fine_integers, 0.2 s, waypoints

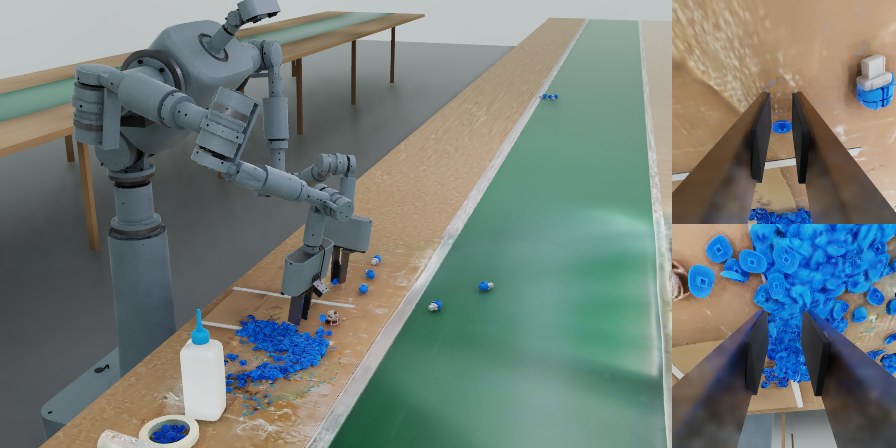R 379 -230 65, -19 2 -98, -16 -99 1, 26. L 370 76 32, -4 -17 -99, 97 -23 0, 16. Camera 987 -1685 865, -31 89 -34, 94 33 0
37904,-23031,6497,-31073,2557,3069,2599,36964,7563,3162,23743,18852,-2085,1573

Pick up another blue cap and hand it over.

37837,-22843,5897,-31057,2438,2921,2481,37086,7818,2962,23704,18776,-2122,1146
